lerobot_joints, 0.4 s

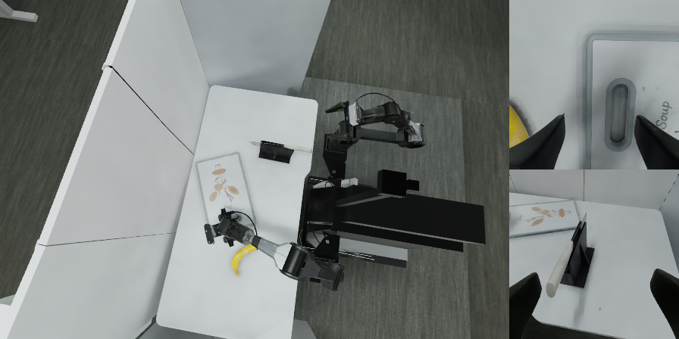R joints 5 -1 -29 4 63 -9, 103 -281 260, 87 14 -47, 18 -98 6, 100. L joints -15 125 -99 5 62 -42, 449 198 77, 11 4 -99, 42 -91 0, 66. Camera 331 164 1142, 4 -23 -97, -98 -17 0
{"right_j1.pos": 5.0, "right_j2.pos": -1.1, "right_j3.pos": -29.0, "right_j4.pos": 4.3, "right_j5.pos": 63.0, "right_j6.pos": -9.3, "right_grip.pos": 100, "left_j1.pos": -14.7, "left_j2.pos": 125.2, "left_j3.pos": -99.2, "left_j4.pos": 4.6, "left_j5.pos": 62.2, "left_j6.pos": -42.1, "left_grip.pos": 66}

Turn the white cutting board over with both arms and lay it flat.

{"right_j1.pos": 5.0, "right_j2.pos": -1.1, "right_j3.pos": -29.0, "right_j4.pos": 4.3, "right_j5.pos": 63.0, "right_j6.pos": -9.3, "right_grip.pos": 100, "left_j1.pos": -14.2, "left_j2.pos": 128.1, "left_j3.pos": -99.3, "left_j4.pos": 2.9, "left_j5.pos": 61.0, "left_j6.pos": -40.5, "left_grip.pos": 58}
